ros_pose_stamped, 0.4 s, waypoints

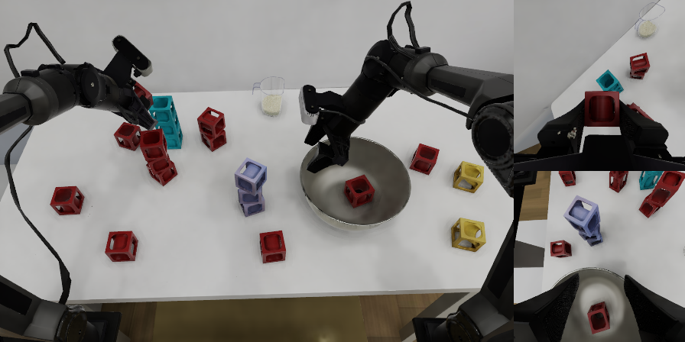R 329 -93 138, -8 48 -87, 99 -2 -11, 68. L 421 253 193, 66 -8 -75, -53 -76 -39, 44. Camera -123 0 695, 59 2 -81, 1 -100 -2
right_pose: {position: {x: 0.3286, y: -0.0932, z: 0.1378}, orientation: {x: -0.700, y: -0.668, z: -0.139, w: 0.210}}
right_gripper: {position: 0.0677}
left_pose: {position: {x: 0.4213, y: 0.2529, z: 0.1933}, orientation: {x: -0.871, y: 0.338, z: -0.344, w: 0.088}}
left_gripper: {position: 0.0444}

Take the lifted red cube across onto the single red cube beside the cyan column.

right_pose: {position: {x: 0.3141, y: -0.1924, z: 0.0967}, orientation: {x: -0.601, y: -0.797, z: -0.034, w: 0.054}}
right_gripper: {position: 0.0678}
left_pose: {position: {x: 0.4489, y: 0.3300, z: 0.1329}, orientation: {x: -0.939, y: 0.268, z: -0.212, w: -0.037}}
left_gripper: {position: 0.0197}
